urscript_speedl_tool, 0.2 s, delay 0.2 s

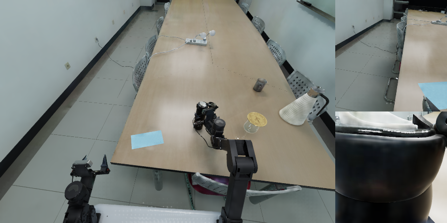R 220 728 631, -33 10 94, 94 4 33, 66. L -347 700 317, -4 3 100, 100 -3 4, 87. Camera 860, 1 75 66, 100 -1 0

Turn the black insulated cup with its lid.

speedl(in_tool([-0.023, 0.002, 0.000, 0.09, 0.03, -0.01]), a=5) # right
rq_move(181) # right
speedl(in_tool([0.000, 0.000, 0.000, 0.00, 0.00, 0.00]), a=5) # left
rq_move(0) # left
